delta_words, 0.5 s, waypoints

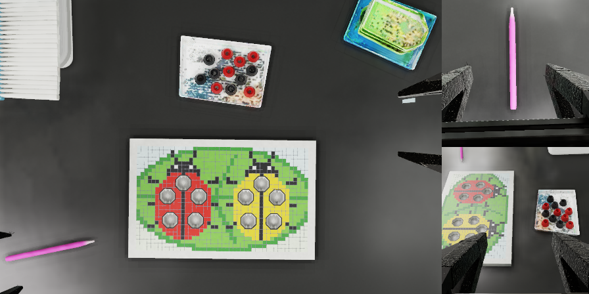R 197 549 30, -94 35 1, 0 0 100, 58. L -255 650 -134, 62 77 14, 21 1 -98, 59. Camera 730, 1 100 1, 100 -1 0

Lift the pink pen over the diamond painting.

R right 0 open 1 L right 12 down 16 away 1 tipaway 2 cw 1 tipright 8 close 13
